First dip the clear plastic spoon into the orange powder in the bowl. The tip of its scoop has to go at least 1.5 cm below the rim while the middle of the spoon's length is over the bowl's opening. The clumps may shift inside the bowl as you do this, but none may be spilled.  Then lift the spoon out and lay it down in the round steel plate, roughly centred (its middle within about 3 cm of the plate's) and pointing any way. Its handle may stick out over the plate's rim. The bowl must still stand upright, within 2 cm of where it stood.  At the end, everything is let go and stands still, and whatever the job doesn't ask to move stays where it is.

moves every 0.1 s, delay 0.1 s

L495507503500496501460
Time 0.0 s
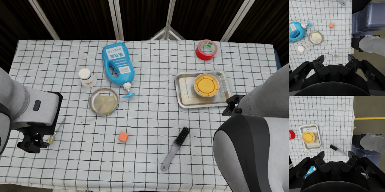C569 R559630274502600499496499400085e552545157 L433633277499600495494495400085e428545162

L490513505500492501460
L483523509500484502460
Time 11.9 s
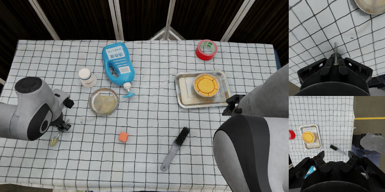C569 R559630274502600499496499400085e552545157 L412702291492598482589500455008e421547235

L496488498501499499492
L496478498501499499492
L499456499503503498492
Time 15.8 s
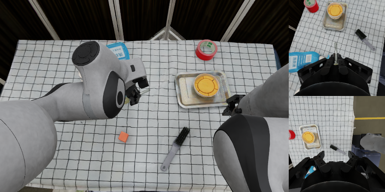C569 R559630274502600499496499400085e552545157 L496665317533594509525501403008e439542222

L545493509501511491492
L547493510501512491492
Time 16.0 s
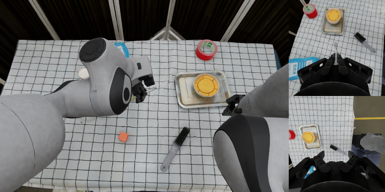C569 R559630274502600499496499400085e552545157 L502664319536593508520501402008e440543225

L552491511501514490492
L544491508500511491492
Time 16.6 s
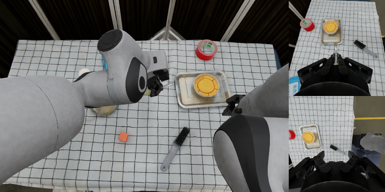C569 R559630274502600499496499400085e552545157 L518664324544590504506501400008e442547235

L547489508500512490492
L549489508500513490492
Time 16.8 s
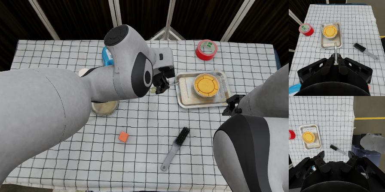C569 R559630274502600499496499400085e552545157 L524663325547588501502500400008e443550238

L555488509499514489492
L546488507499512491492
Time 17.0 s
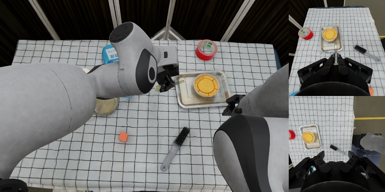C569 R559630274502600499496499400085e552545157 L529663327550587499497501400008e444552241

L548489508499512491492
L549489509499513491492
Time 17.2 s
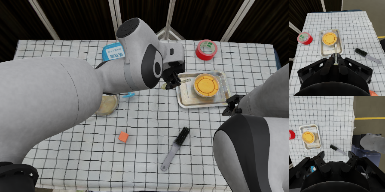C569 R559630274502600499496499400085e552545157 L535662328553585496493500400008e445554245

L554487510499515490492
L545488507500513492492
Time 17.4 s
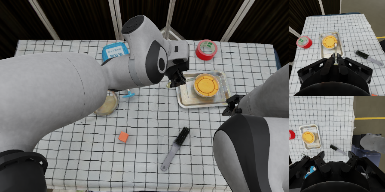C569 R559630274502600499496499400085e552545157 L541662330555583493488499401008e446557248

L546489509500513492492e516525521
L548491509500514492492
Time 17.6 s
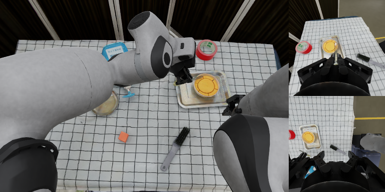C569 R559630274502600499496499400085e552545157 L547661331558581490484499401008e448561252

L553490510500516491492
L543490508500514493492
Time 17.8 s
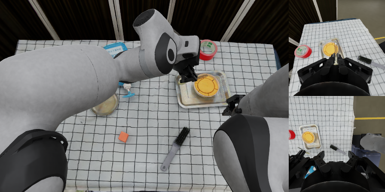C569 R559630274502600499496499400085e552545157 L550662332560579487481499402008e449563254

L544495510500514493492
L544498510500514493492
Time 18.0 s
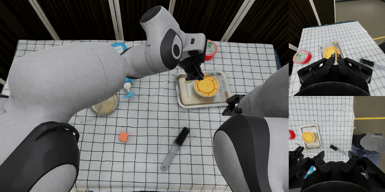C569 R559630274502600499496499400085e552545157 L558662334562577482474498403008e452569258

L543498510500514493492
L541500509501512493492
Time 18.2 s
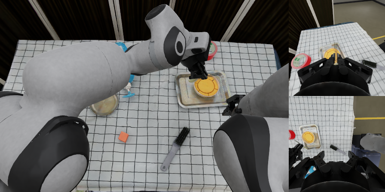C569 R559630274502600499496499400085e552545157 L562663335563575478470498405008e454575261

L536501507501511494492
L531501504501510495492
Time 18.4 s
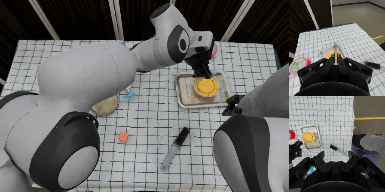C569 R559630274502600499496499400085e552545157 L567665337564573476467498406008e457581264

L524496501502509496492
L519494500502507497492
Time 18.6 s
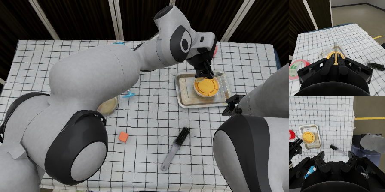C569 R559630274502600499496499400085e552545157 L570668338564572473464497407008e459586265

L516492498502507497492
L514491497502507497492
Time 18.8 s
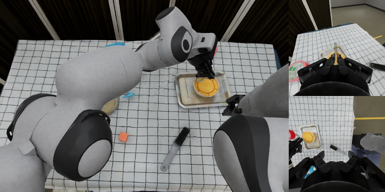C569 R559630274502600499496499400085e552545157 L572670339564571473464497407008e460589266

L513491496502507498492
L513492496503506498492
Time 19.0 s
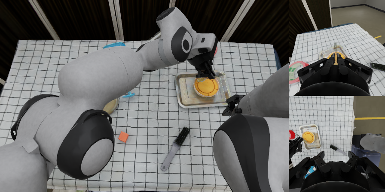C569 R559630274502600499496499400085e552545157 L572671339565571472463497407008e461590267

L512493495503506498492
L512492495503506498492
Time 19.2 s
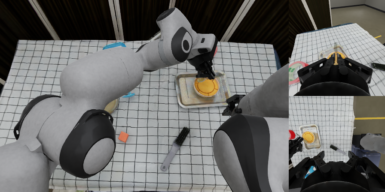C569 R559630274502600499496499400085e552545157 L572671339565571472463497407008e461592267

L511490495503506498492
L511487495503506498492
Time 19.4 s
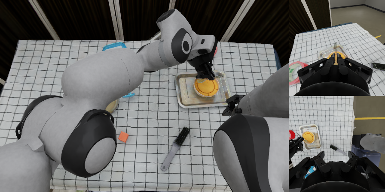C569 R559630274502600499496499400085e552545157 L573673339565571471462497408008e461593267

L510485495503505498492
L510484495503505498492
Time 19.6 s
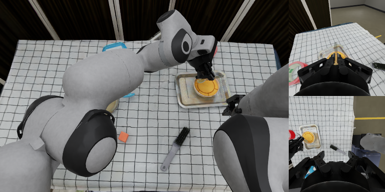C569 R559630274502600499496499400085e552545157 L573674339565571471462497408008e462593267

L510483494503505498492
L510483494503505498492
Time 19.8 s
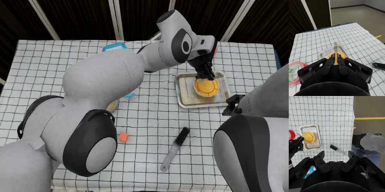C569 R559630274502600499496499400085e552545157 L573674339565571471462498408008e462593267

L509485494502505499492
L506488495501503499492
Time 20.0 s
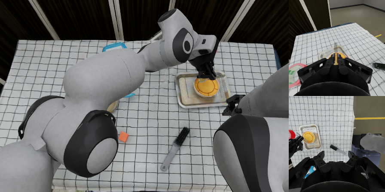C569 R559630274502600499496499400085e552545157 L574672339565570471460499408008e462593267

L501493497
L498497499
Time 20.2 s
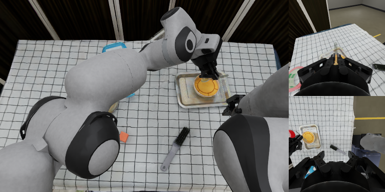C569 R559630274502600499496499400085e552545157 L576670338565570470458500409008e463593267

L496500499
L496500499
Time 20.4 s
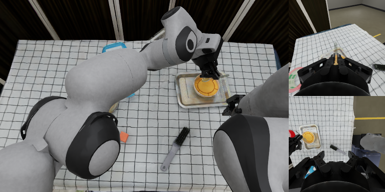C569 R559630274502600499496499400085e552545157 L576670338565570470458501409008e463593267

L496500499
L496499499
L497499498
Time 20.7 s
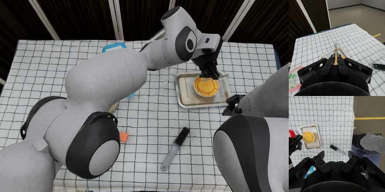C569 R559630274502600499496499400085e552545157 L576670338565570470458501409008e463593267

L498499498
L498500497
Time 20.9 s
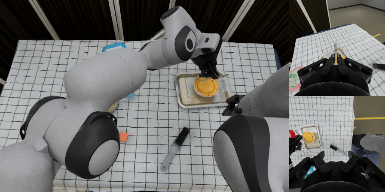C569 R559630274502600499496499400085e552545157 L576670338565570470458501409008e463593267

L499501497
L499501497
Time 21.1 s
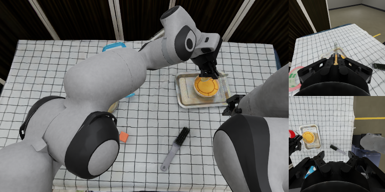C569 R559630274502600499496499400085e552545157 L575669338565570470458500409008e463593267

hold
hold
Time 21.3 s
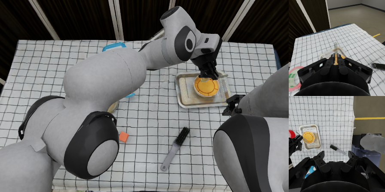C569 R559630274502600499496499400085e552545157 L575670338564570470458500409008e463592267

hold
L502499502
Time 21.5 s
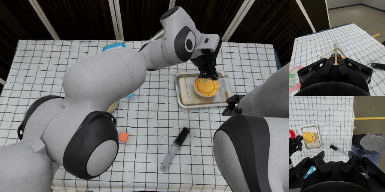C569 R559630274502600499496499400085e552545157 L575670337564571470458500409008e462592267

L502499502
L502500502
L502500502
L502500501
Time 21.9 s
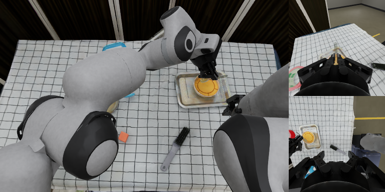C569 R559630274502600499496499400085e552545157 L575670338564571470458500409008e462592267

L502500501
hold
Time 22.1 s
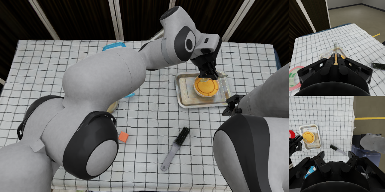C569 R559630274502600499496499400085e552545157 L575670338564571470458500409008e462592267

hold
L503503500
L504506499
L504507499
L505510499
L506512499
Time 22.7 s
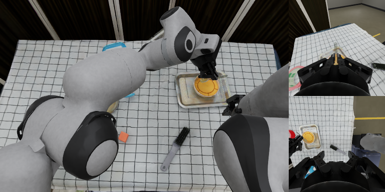C569 R559630274502600499496499400085e552545157 L575670338564571470458500409008e462592267

L507512499
L507513499
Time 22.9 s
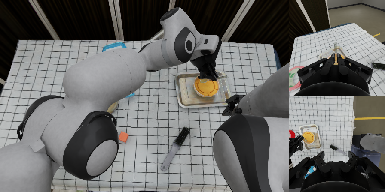C569 R559630274502600499496499400085e552545157 L575671337564571470458500409008e462592267

L508514499
L508513500
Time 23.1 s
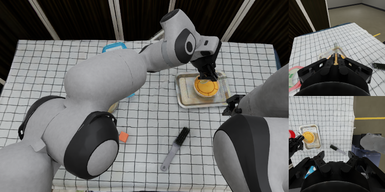C569 R559630274502600499496499400085e552545157 L575672337564571470458500409008e463593267

L508513500
L508513500
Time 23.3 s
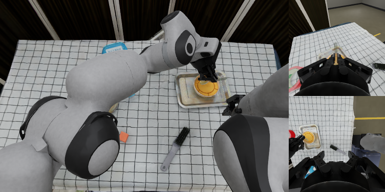C569 R559630274502600499496499400085e552545157 L575674337564571470458500409008e463593267

L508513501
L507513501
